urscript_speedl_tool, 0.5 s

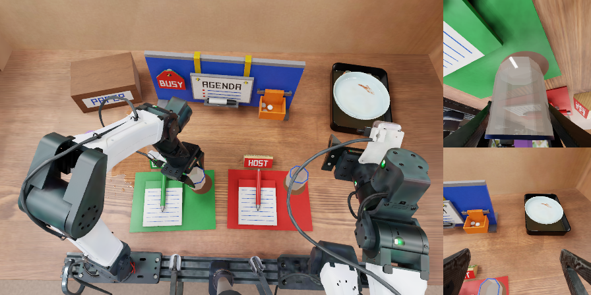R 288 532 277, 15 42 90, 99 1 -17, 94. L -67 732 279, 40 89 -23, 49 0 87, 50. Camera 799, 1 89 45, 100 -1 0

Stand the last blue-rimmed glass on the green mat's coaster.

speedl(in_tool([0.000, 0.000, 0.000, 0.00, 0.00, 0.00]), a=5) # right
rq_move(0) # right
speedl(in_tool([0.011, 0.023, -0.003, -0.07, 0.00, 0.02]), a=5) # left
rq_move(229) # left
